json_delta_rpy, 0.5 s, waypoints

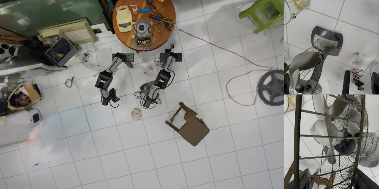R -397 -21 -95, -9 7 -99, 97 -20 -10, 52. L -379 326 -118, -10 -29 -95, 83 50 -24, 98. Camera -254 -6 1320, -8 4 -100, 0 -100 -4

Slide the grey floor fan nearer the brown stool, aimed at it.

{"right": {"position": {"x": 6.9, "y": -28.8, "z": -1.4}, "rotation": {"roll": -2.5, "pitch": 1.8, "yaw": 9.5}, "grip": 0.49}, "left": {"position": {"x": 0.2, "y": 0.5, "z": -0.2}, "rotation": {"roll": 0.0, "pitch": -0.3, "yaw": -0.3}}}
